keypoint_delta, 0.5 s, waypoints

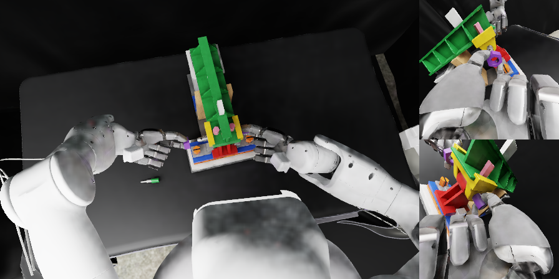R 93 936 249, -95 2 31, -1 -100 5, 21, tips -42 -81 194, -40 -112 195, -23 -78 94, -2 -80 88, 17 -86 79. L -69 936 212, 99 -7 -11, 4 97 -25, 29, tips -52 77 190, -52 119 192, -27 82 91, -7 83 86, 12 89 76. Camera 1101, 0 97 23, 100 0 0

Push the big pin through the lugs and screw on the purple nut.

R500500500500492501500509500t500500500i500500500m500500500r500500500 L509500502499493503500508499t500500500i500501500
